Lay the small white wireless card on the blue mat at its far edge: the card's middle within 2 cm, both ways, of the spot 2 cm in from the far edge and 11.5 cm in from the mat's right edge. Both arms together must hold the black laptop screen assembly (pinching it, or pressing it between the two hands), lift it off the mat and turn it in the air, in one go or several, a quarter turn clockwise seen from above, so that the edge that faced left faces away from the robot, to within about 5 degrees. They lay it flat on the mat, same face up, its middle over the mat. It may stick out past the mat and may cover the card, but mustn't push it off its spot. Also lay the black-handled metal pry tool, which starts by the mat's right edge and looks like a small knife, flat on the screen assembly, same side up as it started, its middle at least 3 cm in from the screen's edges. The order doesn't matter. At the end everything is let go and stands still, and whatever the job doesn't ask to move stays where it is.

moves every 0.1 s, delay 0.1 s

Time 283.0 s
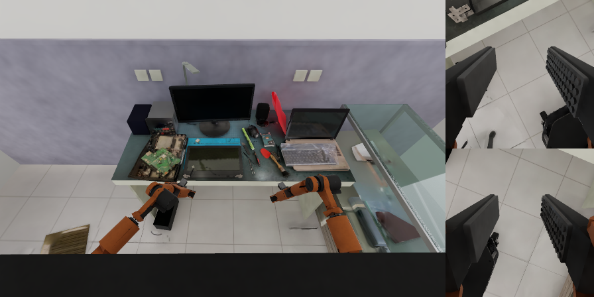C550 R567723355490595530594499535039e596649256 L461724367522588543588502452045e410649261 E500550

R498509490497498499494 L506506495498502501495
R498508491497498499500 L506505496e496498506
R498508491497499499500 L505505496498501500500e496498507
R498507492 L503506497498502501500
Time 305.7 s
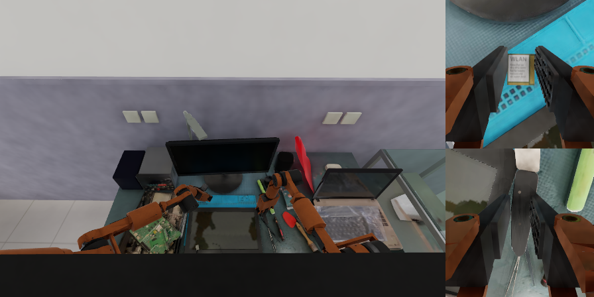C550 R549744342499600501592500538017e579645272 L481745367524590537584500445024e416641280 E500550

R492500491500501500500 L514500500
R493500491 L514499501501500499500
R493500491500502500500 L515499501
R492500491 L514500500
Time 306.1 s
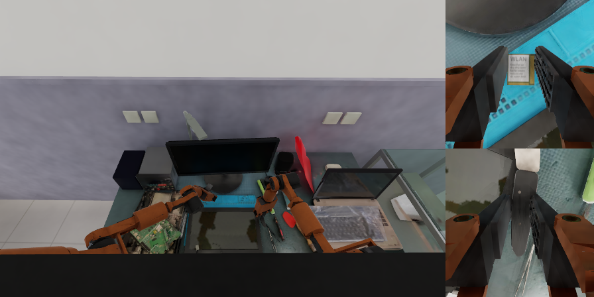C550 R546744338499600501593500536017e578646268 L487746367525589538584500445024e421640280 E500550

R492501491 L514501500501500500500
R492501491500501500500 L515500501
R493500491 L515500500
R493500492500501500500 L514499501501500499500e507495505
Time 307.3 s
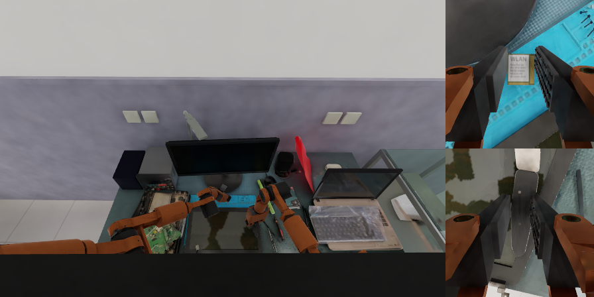C550 R536744327500600501595500531017e574648260 L504746368526588540584501445024e438633285 E500550

R494502492500501500500 L513502500501500499500
R493504492 L514503500
R493505492500501500500 L514504500
R493505492500502500500 L515503502
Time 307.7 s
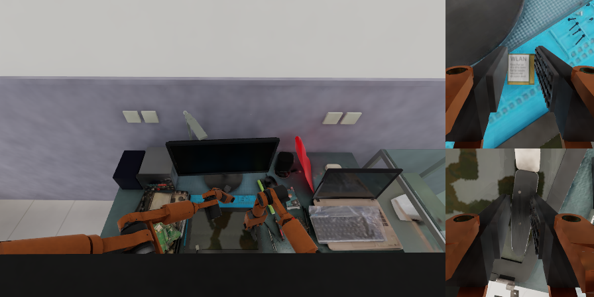C550 R534745324499600501596500530017e574649258 L509747368527587541584500446024e444630287 E500550

R494507492 L513507500501500500500
R493507492e502512497 L513507500e508498512
R493505493500501500500e503515498 L511504502
R497507496 L506507501
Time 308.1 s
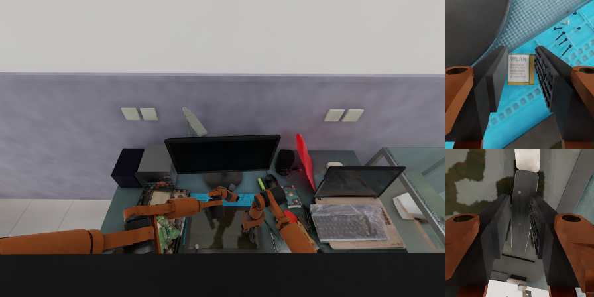C550 R532739323500600501596500526017e573646257 L517741371527587542583501444024e447622295 E500550

R500507499 L501508500
R500506500 L500505500
R500504500 L500504500
R500502500500500500514 L500502500501500500514
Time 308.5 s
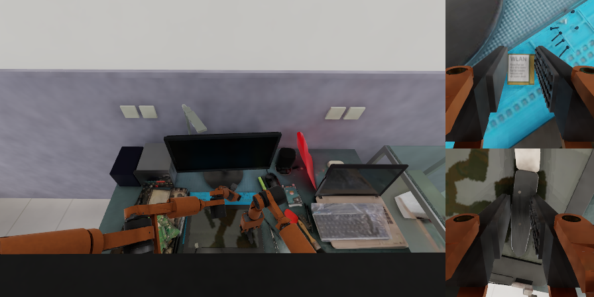C550 R528738322499600501596500526017e571646257 L516740371527587542583501444024e445622295 E500550

R500502499500500500512 L500501500501500500511
R500500500500500500508 L500501500500501500507e502496500
Re503498503 Le503495501
hold
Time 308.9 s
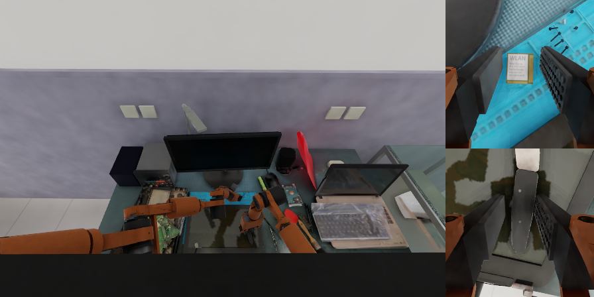C550 R528738321499600501596501526028e571646257 L515740371528587542583501444035e443623295 E500550

hold
R503487504 L487485489499498500500
R506474508 L475470478498497500500
R506481509 L473478479497497501500e448529482
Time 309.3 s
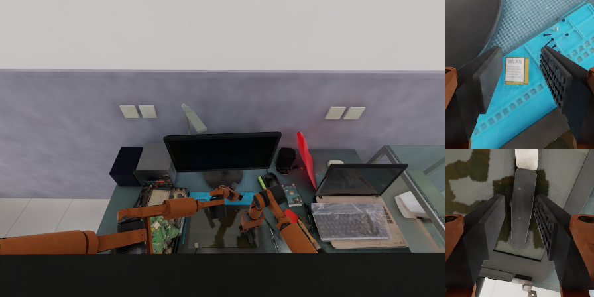C550 R529734322499600501596500526028e572646257 L515734369528586542583500445035e437626294 E500550

R504492507 L480493488498498501500e480515482
R503495507 L489495491498498500500
R503495507 L490495492
R503495507 L488496493499499501500e496509483
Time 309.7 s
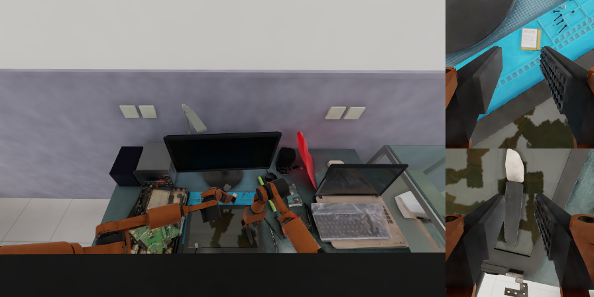C550 R531730326499600501596500526028e573646260 L507729363526588540585500447035e423635287 E500550

R503495507 L490495493498499501500e501510478
R503496507e507497510 L490496492498498500500
R503497506e507497509 L493496493499498500500
R501498507500501500512 L492496492e501505485
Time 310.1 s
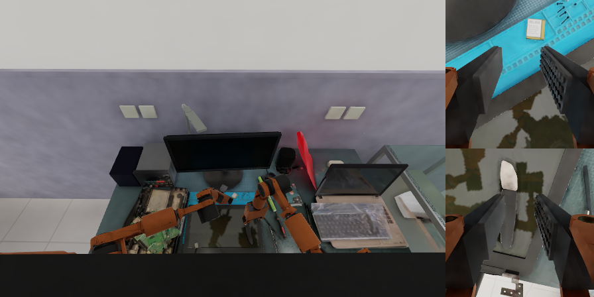C550 R532728329499600501596500526028e574645263 L502727360524589539586499449035e421639281 E500550

R499499508500502500512 L491496490498499501500e502507481
R498499509500502500508 L492497489497498501500
R497499510500502500500 L493496490
R497499510500502500500 L492496491499499500500
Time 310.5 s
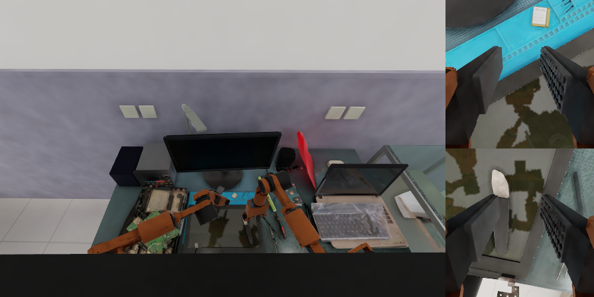C550 R533728332500600501597500523038e574644266 L498724356522590538587499451035e420642275 E500550

R498500509500503500500 L492496490498498500500e499504486
R498500509 L492496490e501504485
R498500507500502500500 L495498491499499500500
R497500508500502500512 L498499489498498501508
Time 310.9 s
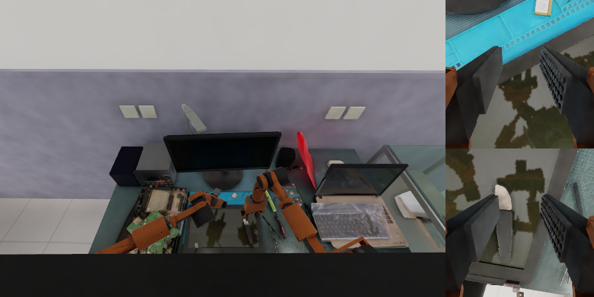C550 R532728335499600500598500520038e572643269 L495723352521591536588498453035e419644271 E500550

R496501508500502500512e502494512 L498500487497497501508
R496501510500502500509e502494512 L498501486497496501506
R497501510500502500500 L499501486497497501500
R496501509500503500500 L500501485497497501500
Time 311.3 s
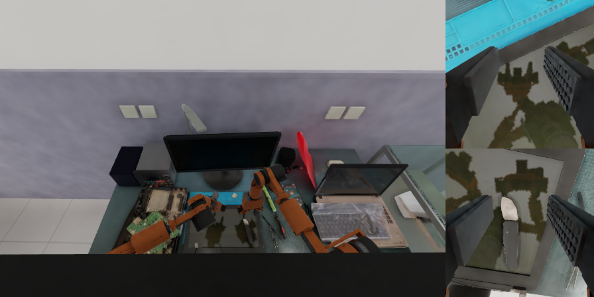C550 R530729339499600500598501517049e571641273 L493723347518592534591498458041e419645268 E500550

R496501509 L499501485497497501500
R496501510501502500500 L499501485497497500500
R497500507 L500501491498498500500
R497501506500502500512 L502502490498498501509
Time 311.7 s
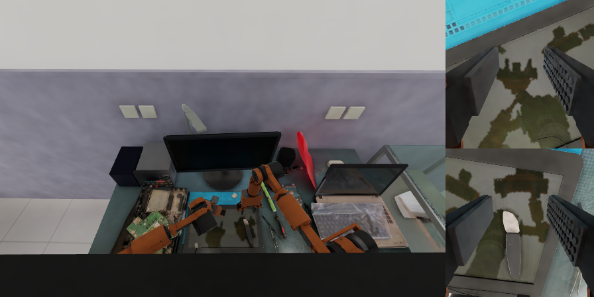C550 R529729342499600501599501514049e570639277 L492723341516594531592497462041e420646265 E500550

R497501507500503500512 L502503488497497501509
R496501508500502500509e501492512 L503504486497497500506
R496501508500502500500e501491514 L503503486497497501500
R497501510 L503503485497497501500
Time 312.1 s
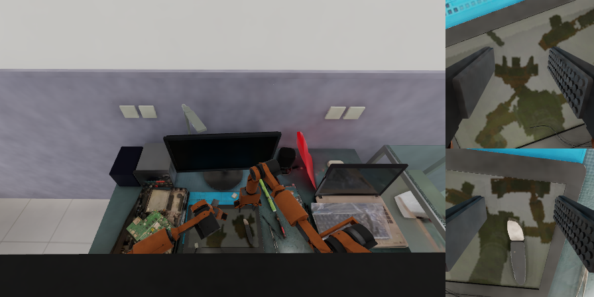C550 R527730345500600501599500511060e569637280 L492724336513595528594497467048e422647262 E500550

R496501509500502500500 L504503486497498500500
R496501509500503500500 L503504486497498501500
R497501508 L503503488498497501500
R496501507500502500513 L503503488498497500509
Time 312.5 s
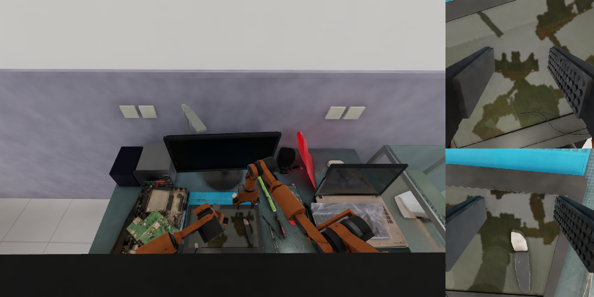C550 R526731348500600501600500508060e567634284 L493724331511596525596497471048e425647260 E500550

R495501507500503500513 L503503486497498500509
R494501508500503500509 L503503485497498501506
R494501508 L503503486497497501500
R494501508500502500500 L503503486497497501500
